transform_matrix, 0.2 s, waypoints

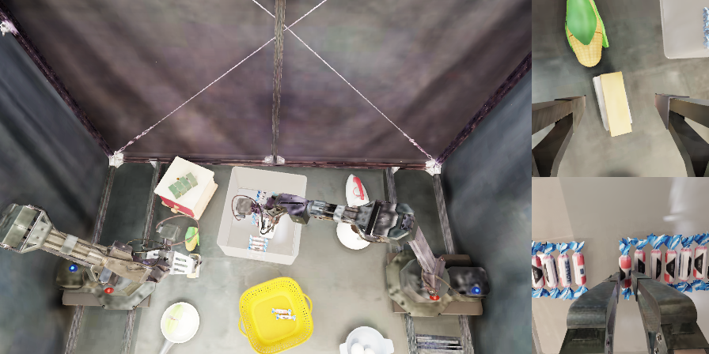R 185 33 27, 2 27 -96, 99 -12 -1, 10. L 44 263 86, 36 -32 -87, -21 -94 26, 62. Camera -220 12 1243, 43 1 -90, 2 -100 0
right matrix: 0.114 0.993 0.023 0.185 0.957 -0.116 0.266 0.033 0.267 -0.009 -0.964 0.027; gripper: 0.010
left matrix: 0.906 -0.214 0.365 0.044 -0.093 -0.943 -0.321 0.263 0.412 0.257 -0.874 0.086; gripper: 0.062

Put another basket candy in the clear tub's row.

right matrix: 0.114 0.993 0.022 0.185 0.956 -0.116 0.269 0.033 0.270 -0.010 -0.963 0.027; gripper: 0.019
left matrix: 0.906 -0.216 0.365 0.044 -0.095 -0.942 -0.321 0.262 0.413 0.257 -0.874 0.086
